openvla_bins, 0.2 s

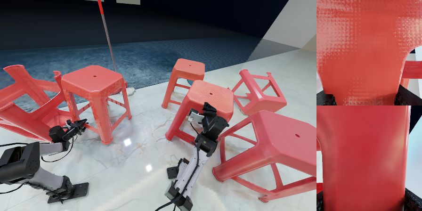R 278 13 623, 13 -71 69, 6 -69 -72, 68. L -573 130 814, 34 -54 77, 21 -75 -63, 43. Camera 879, 8 -69 -72

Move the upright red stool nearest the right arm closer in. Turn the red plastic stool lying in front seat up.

128 128 128 128 128 128 73 115 160 144 115 137 109 0
